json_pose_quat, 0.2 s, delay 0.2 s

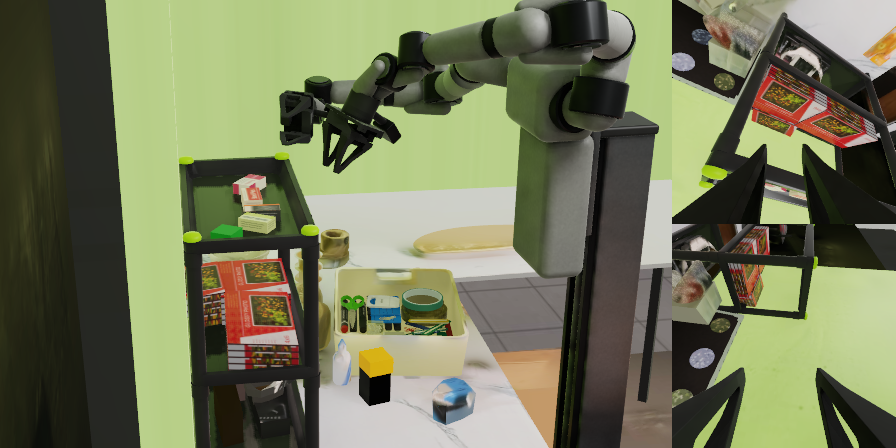R 470 -259 430, 43 90 -11, 0 12 99, 58. L 436 90 460, 45 6 -89, -45 88 -17, 28. Camera 753 1793 1003, -17 -92 -35, -98 19 0
{"right": {"position": [0.470, -0.259, 0.430], "rotation": [0.165, 0.147, 0.731, 0.646], "gripper": 0.058}, "left": {"position": [0.436, 0.090, 0.460], "rotation": [0.230, -0.248, 0.941, -0.029], "gripper": 0.028}}

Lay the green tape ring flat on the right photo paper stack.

{"right": {"gripper": 0.059}, "left": {"position": [0.412, 0.057, 0.412], "rotation": [0.240, -0.145, 0.959, -0.046], "gripper": 0.030}}
